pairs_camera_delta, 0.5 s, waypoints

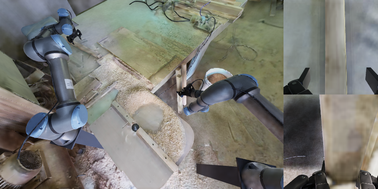R 391 -38 1192, -50 -16 85, 70 -65 29, 39. L -679 -555 1184, -17 32 93, 59 -73 35, 87. Camera 716, -11 -50 -86

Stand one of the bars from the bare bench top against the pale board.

R: position x=-39 y=-20 z=+35 rotation rx=-1.6 ry=+0.9 rz=-0.3 grip=-20 | L: position x=+0 y=+0 z=+0 rotation rx=+0.0 ry=-0.1 rz=+0.0 grip=+1
